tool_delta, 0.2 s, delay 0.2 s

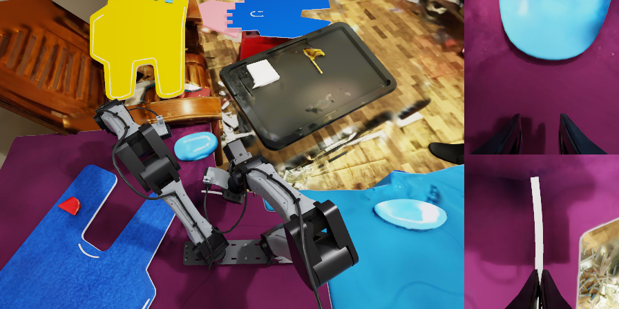R -35 773 281, -40 92 4, 18 3 98, 5. L -288 771 452, 30 94 16, 43 2 -90, 31. Camera 838, -2 88 48, 100 2 0

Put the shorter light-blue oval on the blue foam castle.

R510483513503502488495 L525501516492503514501
